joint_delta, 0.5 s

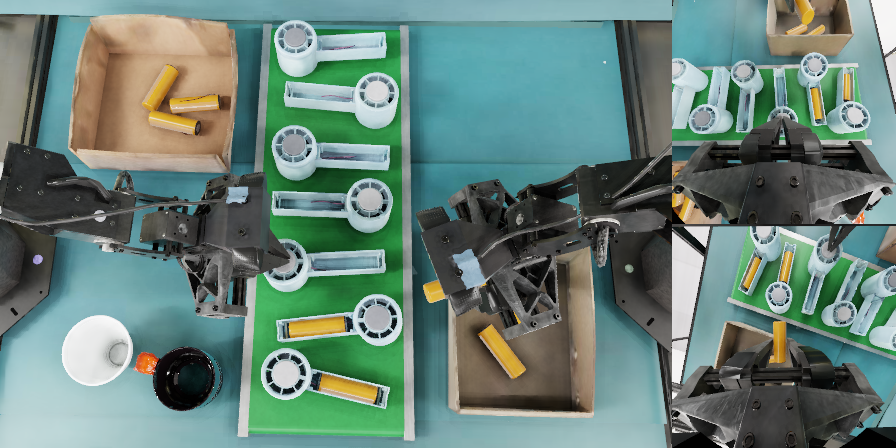R joints 1 -17 39 12 48 -25, -38 -147 142, -15 35 -92, 94 34 -2, 20. L joints -2 -4 43 2 10 -3, -5 60 102, 0 -65 -76, -100 1 0, 0. Camera -156 -17 781, 27 1 -96, 2 -100 -1

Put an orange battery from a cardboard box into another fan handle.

R467672360430438649480 L499517515507468491501
